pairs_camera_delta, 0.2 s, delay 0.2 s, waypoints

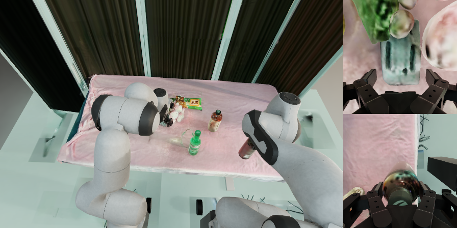R 397 131 933, -2 57 82, -11 82 -57, 58. L -59 59 1276, 0 52 86, 88 40 -25, 85. Camera 1098, 2 -57 -82

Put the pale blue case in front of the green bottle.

R: position x=+0 y=+0 z=+0 rotation rx=+0.0 ry=-0.4 rz=+0.3 grip=-39 | L: position x=+0 y=+0 z=-1 rotation rx=-0.1 ry=-0.3 rz=-0.7 grip=-53
